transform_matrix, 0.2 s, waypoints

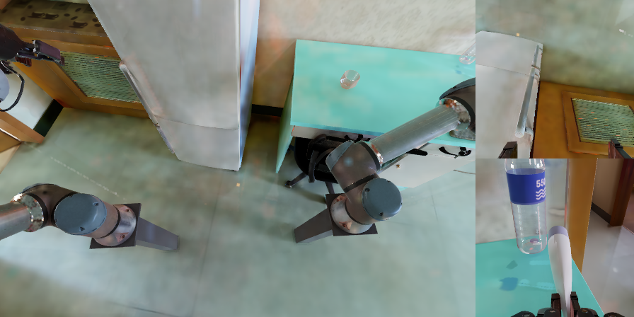R 597 -1273 67, 74 -39 -54, -47 -88 0, 11. L 381 504 431, 49 0 -87, 3 100 1, 87. Camera -159 -13 866, 44 -1 -90, -5 -100 -1
right matrix: 0.477 -0.468 0.744 0.597 -0.256 -0.884 -0.391 -1.273 0.841 -0.004 -0.542 0.067; gripper: 0.011
left matrix: -0.870 0.027 0.492 0.381 0.029 1.000 -0.004 0.504 -0.492 0.011 -0.870 0.431; gripper: 0.087

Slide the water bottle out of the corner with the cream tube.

right matrix: 0.505 -0.468 0.726 0.616 -0.269 -0.884 -0.383 -1.282 0.820 -0.002 -0.572 0.057; gripper: 0.000
left gripper: 0.088
